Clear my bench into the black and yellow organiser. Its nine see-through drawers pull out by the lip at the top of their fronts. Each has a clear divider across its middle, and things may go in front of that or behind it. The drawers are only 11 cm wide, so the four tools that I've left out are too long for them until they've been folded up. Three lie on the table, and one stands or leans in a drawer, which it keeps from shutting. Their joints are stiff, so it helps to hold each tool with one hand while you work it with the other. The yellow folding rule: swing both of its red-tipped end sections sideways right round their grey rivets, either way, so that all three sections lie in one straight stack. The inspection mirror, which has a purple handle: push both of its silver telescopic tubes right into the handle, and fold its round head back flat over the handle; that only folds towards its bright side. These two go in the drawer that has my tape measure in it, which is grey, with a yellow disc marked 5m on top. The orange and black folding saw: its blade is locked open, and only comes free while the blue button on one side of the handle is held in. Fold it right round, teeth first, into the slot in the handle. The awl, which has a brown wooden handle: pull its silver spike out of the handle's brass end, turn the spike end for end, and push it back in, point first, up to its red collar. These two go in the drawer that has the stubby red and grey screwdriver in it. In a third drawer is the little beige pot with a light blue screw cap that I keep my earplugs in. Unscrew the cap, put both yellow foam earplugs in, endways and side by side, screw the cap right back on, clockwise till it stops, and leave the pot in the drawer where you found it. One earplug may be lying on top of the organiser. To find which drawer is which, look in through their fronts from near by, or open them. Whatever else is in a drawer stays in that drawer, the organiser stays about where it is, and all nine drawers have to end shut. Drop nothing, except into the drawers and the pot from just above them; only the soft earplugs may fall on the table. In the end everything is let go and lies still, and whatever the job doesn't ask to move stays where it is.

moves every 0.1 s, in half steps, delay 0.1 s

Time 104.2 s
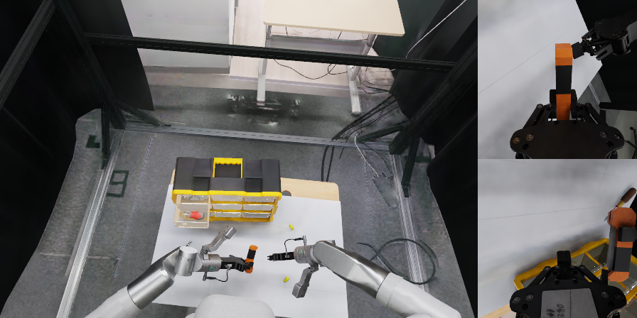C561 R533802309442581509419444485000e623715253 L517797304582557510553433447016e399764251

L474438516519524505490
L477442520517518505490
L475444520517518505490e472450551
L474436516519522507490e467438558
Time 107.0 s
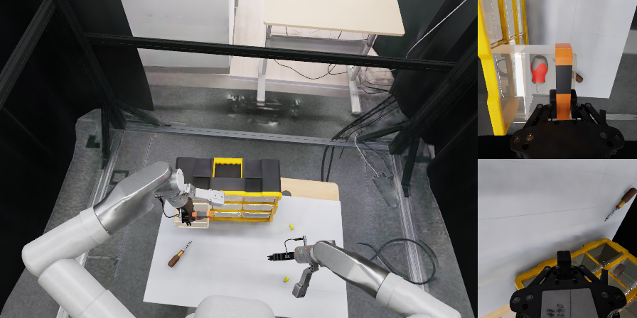C561 R534803309442581509419444485000e623715253 L466755333516599496502496400016e394689287

L480496515504504512490
L482496513504502510490
L488498512503502506490
L489498510503504506490e513466494
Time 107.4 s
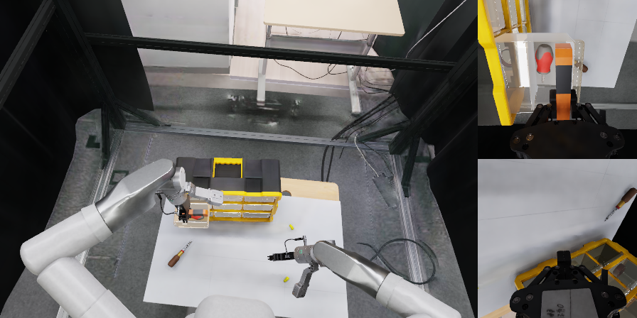C561 R534803309442581509419444485000e623715253 L463755335510599498500498400016e396684286

L489498510503502506490e517458493
L486494512503502508490
L487496510503502506490
L495498507
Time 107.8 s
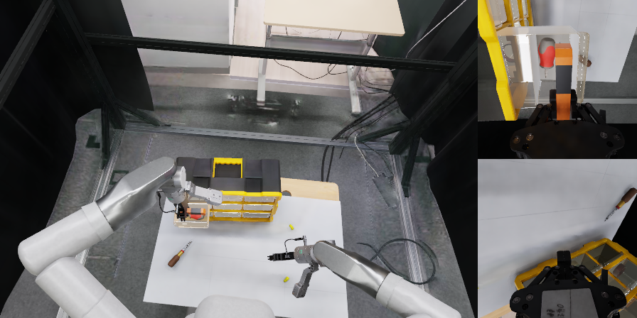C561 R534803309442581509419444485000e623715253 L461755337506600499498499400016e399678285

Le508486497
Le508486497
L498498502
hold
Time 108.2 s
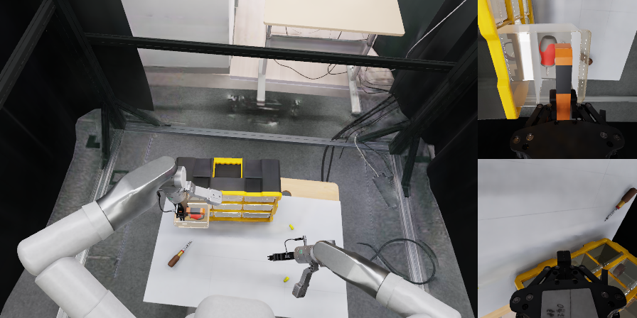C561 R534803309442581509419444485000e623715253 L460755337505600499497499400016e400677285

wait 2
L502508502
L502518502
L502528498
L502532498e510490502
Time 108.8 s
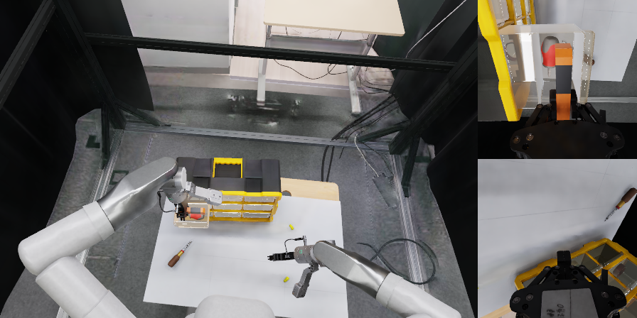C561 R534803309442581509419444485000e623715253 L460757338505600500497500400016e400677286

L500530498e510488502
L496522501
L500516498
L500512498
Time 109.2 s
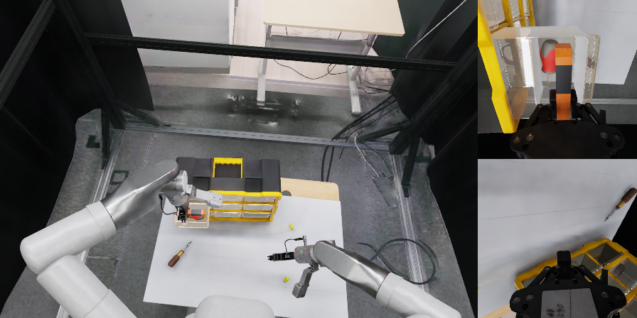C561 R534803309442581509419444485000e623715253 L460762338505600500497500400016e401676286

L500512498
L500514500
L500516498
L500516498
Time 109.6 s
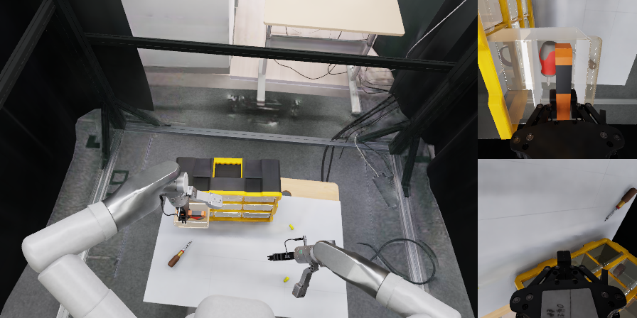C561 R534803309442581509419444485000e623715253 L460764338505600500497500400016e401677287

L500512498
L500506498498500500514
L500502498500500500510
L500502500500500500508
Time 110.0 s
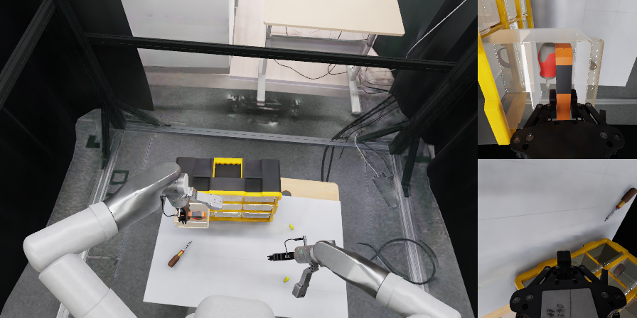C561 R534803309442581509419444485000e623715253 L460766338505600500497500400017e401678287

hold
hold
hold
hold
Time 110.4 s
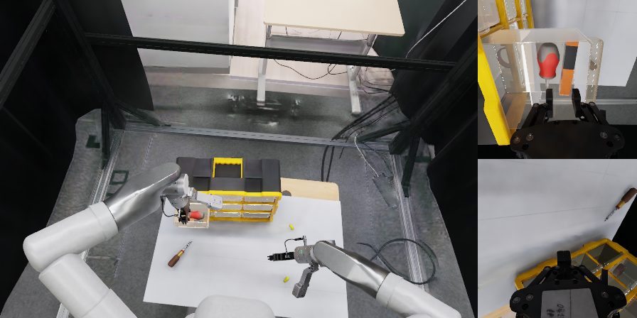C561 R534803309442581509419444485000e623715253 L460766338505600500497500400025e401678287

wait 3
R497496494487506506524 L500476500
R492490487474514514524 L500452500
R492488489470516515519 L501438504
R494488487468514515505 L501438504
R494490489470514513500 L476474500501494494515
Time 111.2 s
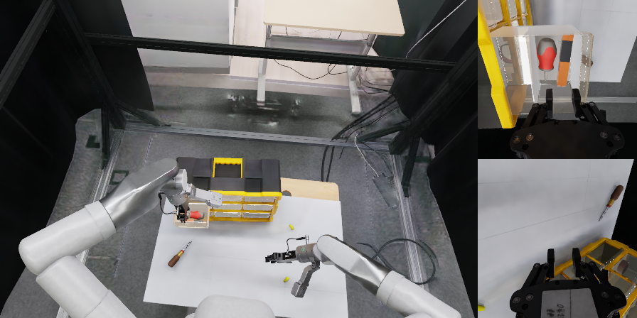C561 R532800306435576500424435503023e623715254 L460758337505600499497499400025e400676285

R495492491474512512500 L451512496500490486515
R495494491481508509500 L446528492496490486511
R495494491481510509500 L448530490496490486500
R492492487475512510500 L444532489496488484500
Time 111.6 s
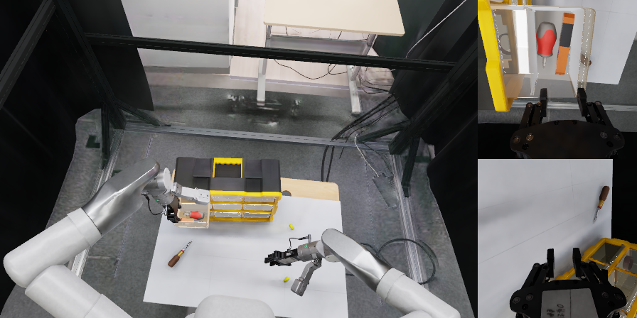C561 R531798304428569493431430521024e622715255 L452759336513599498502498400039e393679279

R495496491479508509500 L448530488496488486500
R495496491479508509500 L448528488496488486500
R492492489476512512500 L444530489496488484500
R495496491479508509500 L450528490496488486500
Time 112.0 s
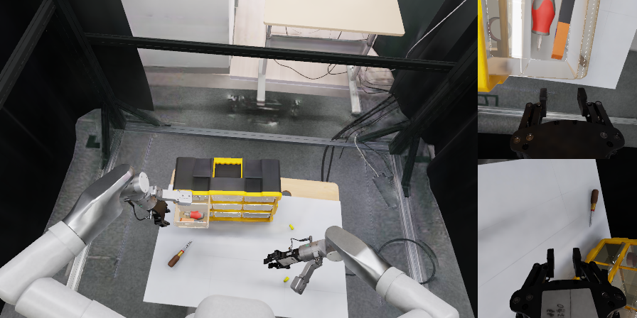C561 R530796302423563489438430535024e622716256 L443764335522598497509495400040e385685272

R495496491479508509500 L448528492498488486500e465556459
R493492491475510510500e498514500 L442530491498488484500e466564453
R495496491479508507500e500514498 L450528492496488484500
R491494495479510511500 L450528492496488484500
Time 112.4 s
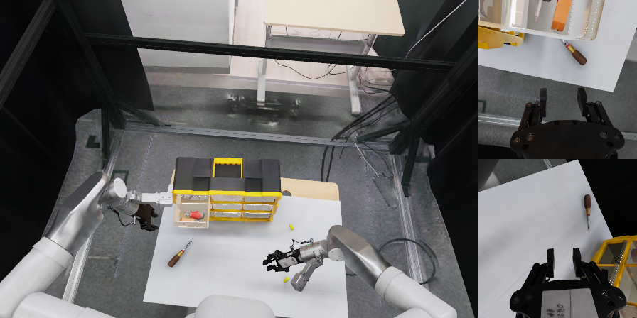C561 R528794300417554485447433552024e622717256 L431771332533594497516491402040e378697263

R489492494476512512500 L444532491498488484500
R493498493479508509500 L450532490496488486500
R491496493479508511500 L453534487496488484500
R489492494474510514500 L449538486495486483500
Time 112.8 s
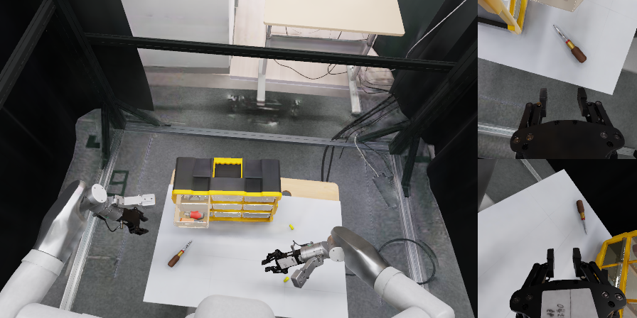C561 R526792300412544484457438566024e621719257 L422776331543590498522487403040e375703256

R493496493479506509500 L457532486494488489500
R491496495480504513500 L489542481498484498500
R483488497475504522500 L512556476503478504500
R489498496482502513500 L514542474500484502500
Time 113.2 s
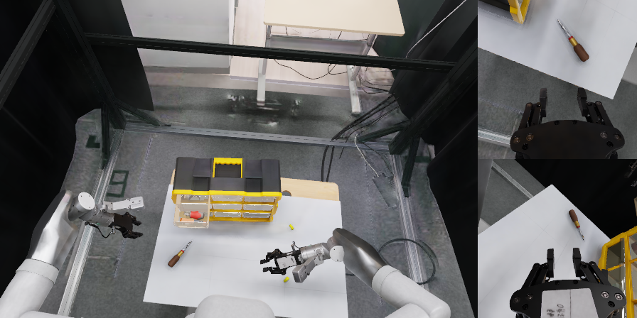C561 R524789299406531483468445577024e620720259 L416784329547588502532485406040e374707251

R490500498483502511500e493524505 L522538474500486502500
R486492500478504518500e489532506 L529548477503480506500
R486494500482504515500 L530546469501484504500
R486496500482502515500 L530546469501486504500
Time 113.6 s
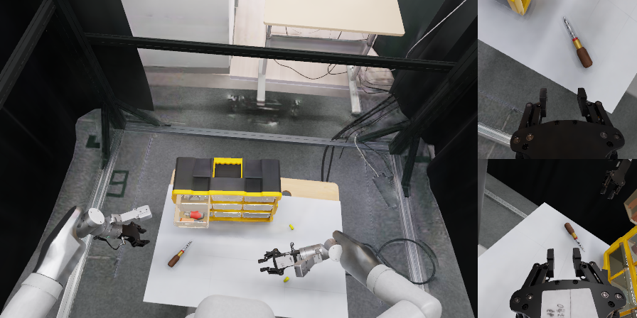C561 R522788299403518482476453585024e618725262 L420793325543590510545488411040e373711245

R484490502479504520500 L534552472503482504500e499496482
R486498500480502515500 L534548468501484504500e498492490
R486498498480502513500e490536498 L531552465499484506500
R482492503478504518500e489544492 L535556466501480506500
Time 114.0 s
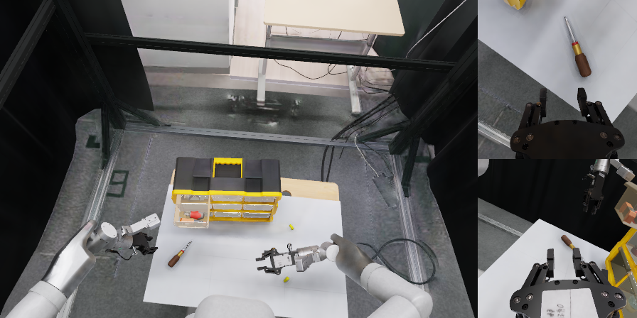C561 R520786300401504483483463591024e615729265 L425802321539591517556492417040e373712241

R484492502482504517500 L531548467501484504500
R484494502482502515500 L531548465499486504500
R484490504480504517500 L532548471501484504500
R486496500482504515500e490542485 L534546468501486504500
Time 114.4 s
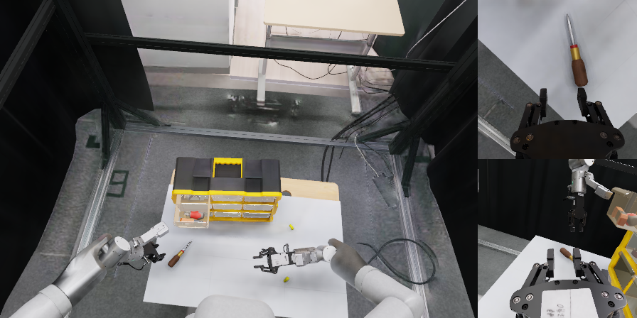C561 R517784302401490487490474596024e613735264 L431812316532592524567496426040e373712242

R491500497489500508500e497536478 L521528479498492502500
R492494503491502509500 L517522481498494502500
R495494505491504509500 L514522488501492504500
R492498499491502507500 L519524481500494502500
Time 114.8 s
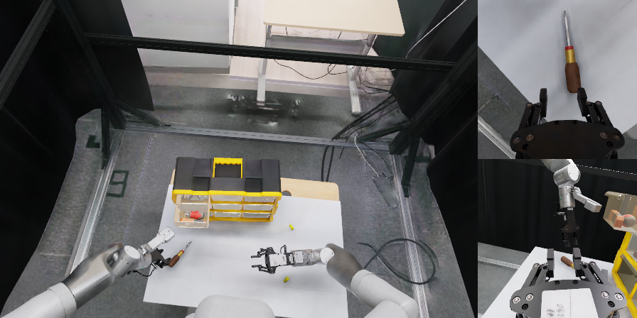C561 R515783302402482490493482598024e611740262 L434818313528592527573498432040e373711247

R492496499491500507500 L516520485500496502500
R492496501493500505500e496522486 L512516486
R494498501495500505500e498522484 L510512488498498500500
R496496503497502505500 L509512491500496500500
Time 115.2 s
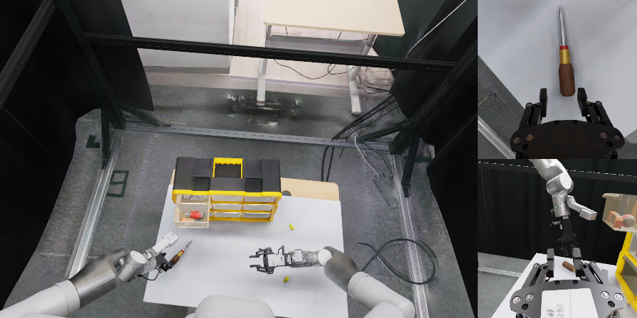C561 R514783302403478492495487599024e610743261 L437821311526592528575499434040e374711251

R496498501497502505500 L511512490e501512504
R494496501497500505500 L510512488498498502500e501512504
R494496499497500505500 L509510491498496502500
R496496501e498510490 L507506493
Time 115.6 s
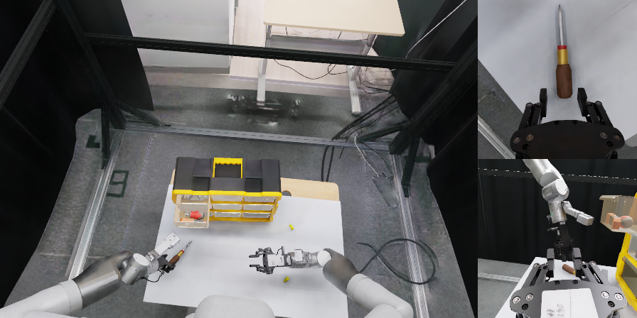C561 R514782302403475494496490599024e610745260 L438823310524593529577500436040e374712252

Re498508490 L506500497
L504498499
L502498502
hold
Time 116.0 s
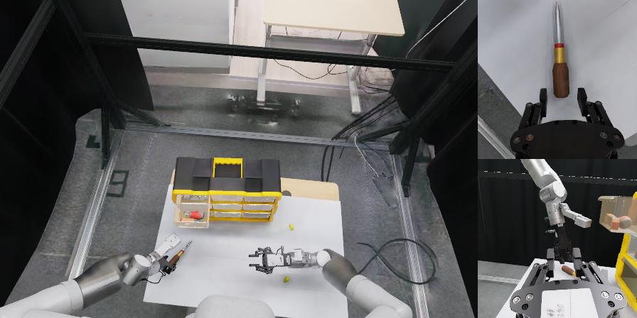C561 R514782303403474494497490599024e610746259 L438824309524593529577500437040e374712254

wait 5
L505516503500496500500
L507534507500490500500
L507546505498494502500
L509548505
L507534503
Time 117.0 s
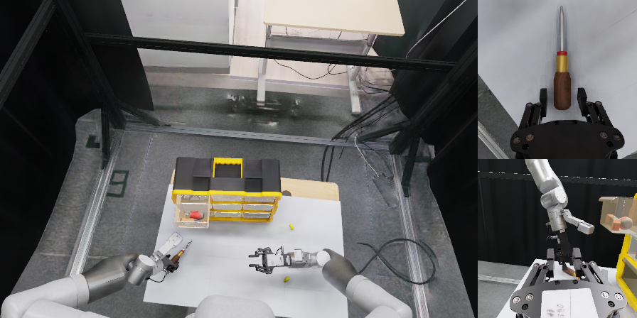C561 R514782303404474494496490599024e610746259 L440830312523592531580501440040e376714259

L502520500
L498514498e502510500
L498512500e502510500
L498508498500498500461
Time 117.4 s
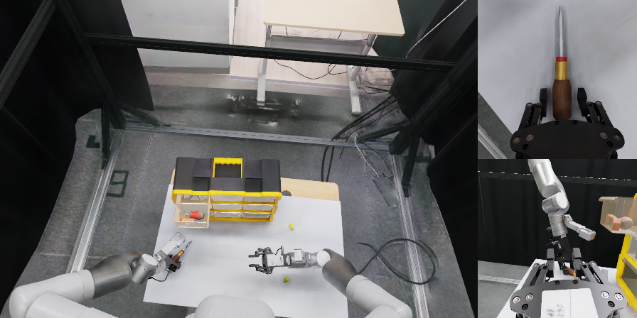C561 R514782303404474494496490599024e610746259 L441833313522593530580501440040e377716264

L500504498500500500461
L500502498500500500472
L500502498500500500477
L498502498500500500477
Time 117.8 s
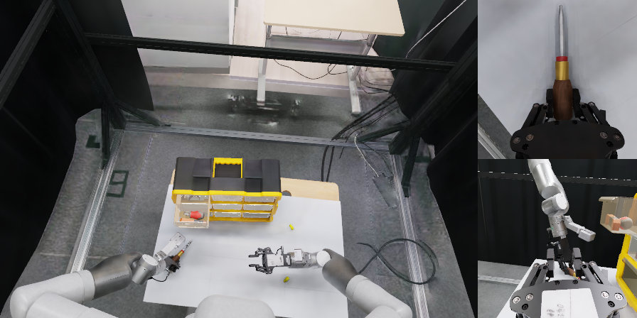C561 R514782303404474494496490599024e610746259 L441834313522592531580501440024e377717263

L498502498500500500477
L508466470
L515430441
L518444457
L508478487
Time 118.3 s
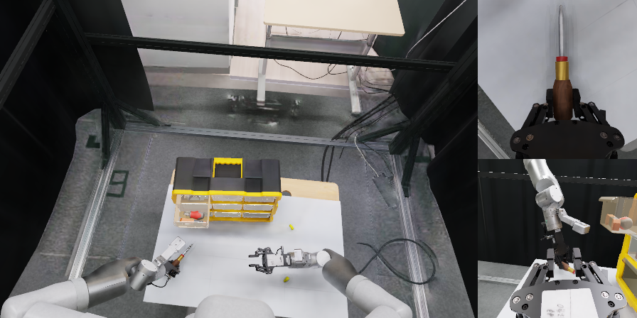C561 R514782303404474494496490599024e610746259 L442828307522593530580501440024e375715257

hold
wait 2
R502500498 L528500510507502495490
R501500496 L556502520517506489490
R501500496 L561506513517508489490
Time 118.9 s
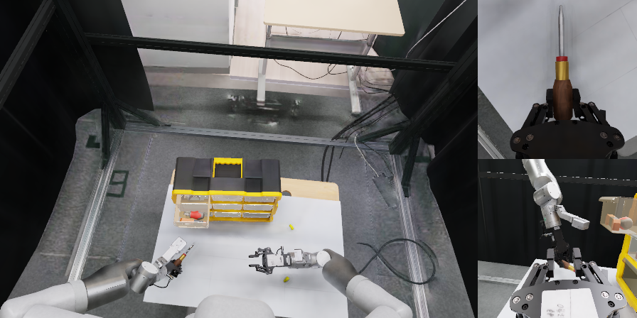C561 R514782302404474494496490599024e610746259 L447824308525590535579501439024e375715257

R501500494500502498500 L558510509515508490490
R501500494 L565510516518508487490
R503498495 L559510513514508488490
R502498498e503508483 L556510509515508490490
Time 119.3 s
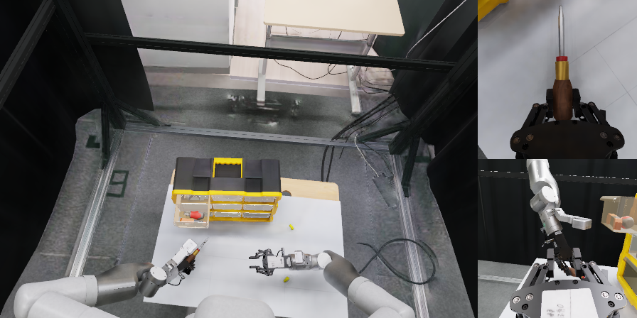C561 R514782301403475494497490599024e611746257 L460825312535582545576503435024e378719265

R501500496502502500500e505508481 L563508516519506489490
R501498496 L560510511515506490490e522542527
R503498495 L561510513516508487490e524544523
R504498497500502498500 L564508520520508487490
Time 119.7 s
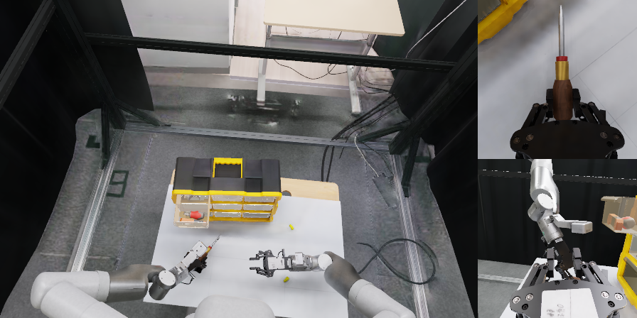C561 R514782300403475495497490599024e611746255 L470826315542574552574505433024e382725271

R502500498 L559508513517506489490
R501498496 L561506515516506487490
R501498496500502500500e503504483 L568506520518508487490
R501500496e503506483 L559508517517508489490
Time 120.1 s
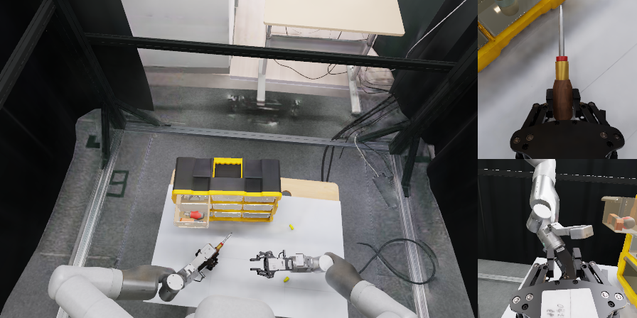C561 R515781299403476495498490599024e612746254 L482826319551562559571508430024e388733277

R500500502 L540488498518508485490e511532494
R497500507 L526470482523510478490e496524476
R495502509 L516466471525508476490
R495502509 L514466472525508478490
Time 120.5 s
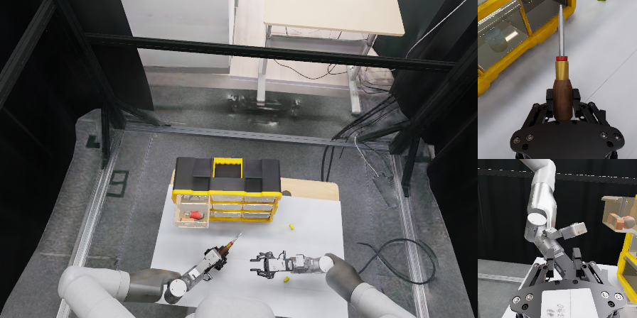C561 R514781299403476496498490599024e613747253 L493821320564542564567511427024e391739277

R496500511500498502500 L517468467523510478490
R496500511 L519468469523512478490
R494500511 L520468471525512478490
R493502509 L518466471525510476490
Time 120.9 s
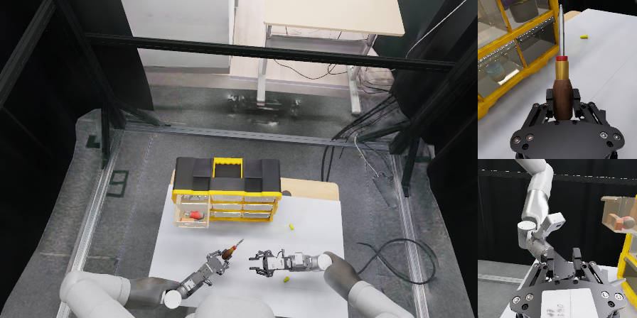C561 R514782300403476495497490599024e611748254 L496812314574518565563514424024e392743275

R493500509e492512499 L520466471525510476490
R495500509500498500500e492512499 L520464473525510476490
R497500507 L512482486514506488490e508522485
R497502507 L510486488511504490490e506520485
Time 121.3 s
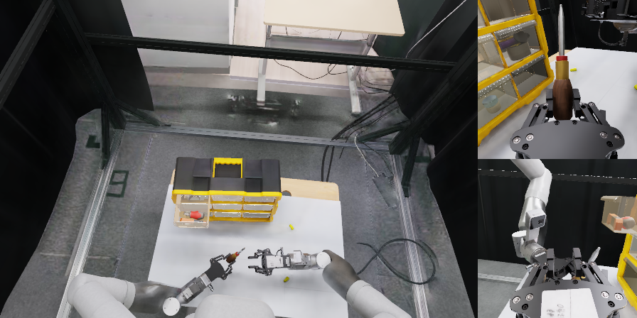C561 R513782301403476494496490599024e610749254 L500804309580495560560517422024e395749273

R497502507 L510476486516506485490
R497500507 L514478484516506483490
R497500505 L509490493507504493490
R497500505498500502500 L507492493505502495490
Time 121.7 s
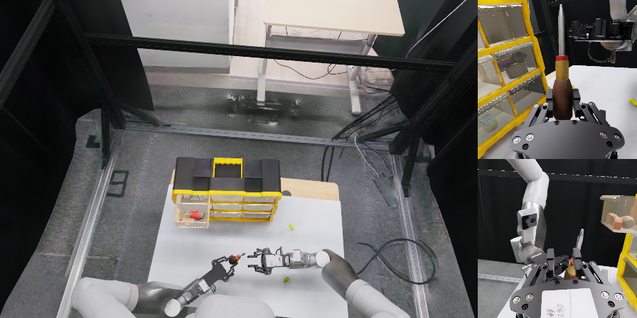C561 R512782302403476494496490599024e610750255 L502800306581482556559520422024e397753271

R499500504 L505486491509502493490
R499500504 L507488491509504491490
R499500504 L507492493505504493490
R497500505 L505492495505502495490
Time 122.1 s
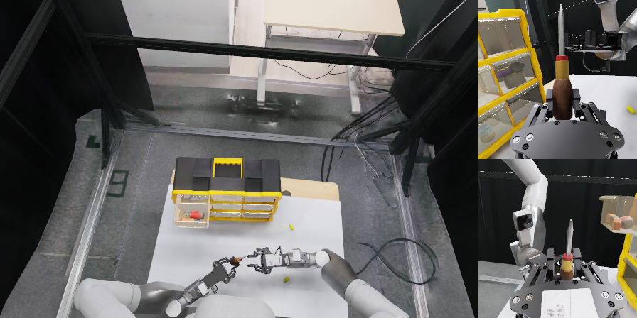C561 R512782303403475494496491600024e609750255 L504797305581475553558521421024e398754271

R496500503 L505492493507502495490
R499500504 L505492495507502493490
R499500504 L506494497503502495490
L504498497e498508486
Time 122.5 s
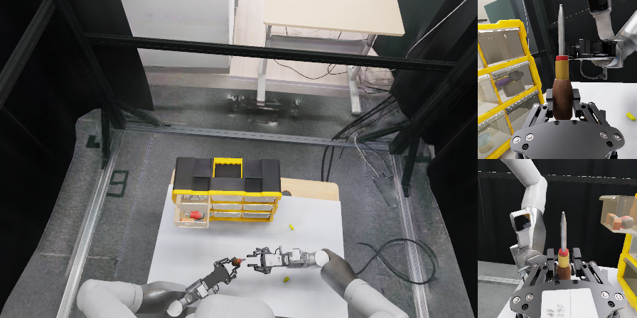C561 R512782303403475494496491600024e609750255 L504795304581469550558522421024e399756271

Le496506486
hold
hold
hold
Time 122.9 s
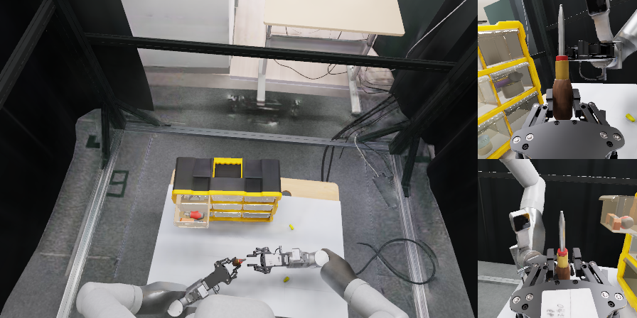C561 R512782303403475494496491600024e609750255 L505795303581469550557522421024e399757269

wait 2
R486498500
R476494500
R471492494
R477494494
R481496495500498498500
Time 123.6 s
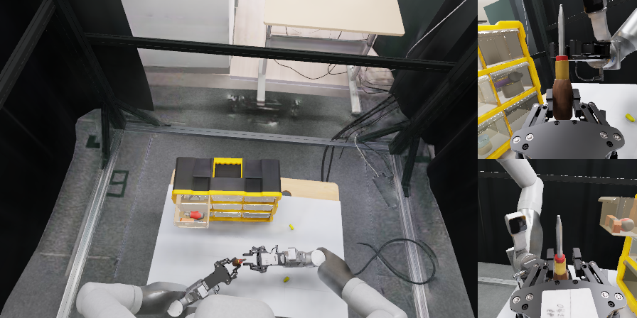C561 R508781304403475495497491600024e608751256 L505795303581469550557522421024e399757269

R485496494
R487496496
R487498494
R485496496
